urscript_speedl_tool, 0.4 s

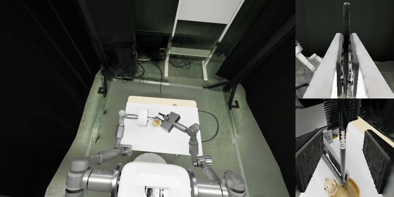R 107 1072 413, -67 46 58, 65 -1 76, 37. L 97 1150 413, 100 0 -8, 8 0 100, 4. Camera 1320, 1 88 48, 100 -1 0

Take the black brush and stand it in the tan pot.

speedl(in_tool([0.010, 0.005, -0.005, 0.00, 0.00, -0.01]), a=5) # right
rq_move(255) # right
speedl(in_tool([0.000, 0.000, 0.000, 0.00, 0.00, 0.00]), a=5) # left
rq_move(255) # left
